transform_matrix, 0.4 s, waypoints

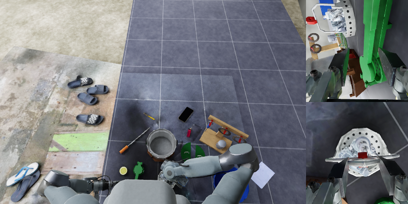R 191 -133 171, -6 -7 -100, -83 56 1, 40. L 173 167 63, 17 -92 -36, 6 37 -93, 41. Camera 73 -28 1434, 49 3 -87, 4 -100 -1
right matrix: -0.558 -0.828 -0.059 0.191 -0.825 0.561 -0.067 -0.133 0.089 0.011 -0.996 0.171; gripper: 0.040
left matrix: -0.984 0.059 0.166 0.173 -0.133 0.369 -0.920 0.167 -0.115 -0.928 -0.355 0.063; gripper: 0.041

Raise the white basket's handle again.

right matrix: -0.519 -0.836 -0.180 0.209 -0.790 0.549 -0.272 -0.112 0.326 0.001 -0.945 0.173; gripper: 0.000
left matrix: -0.984 0.060 0.170 0.173 -0.136 0.371 -0.919 0.166 -0.118 -0.927 -0.356 0.063; gripper: 0.040
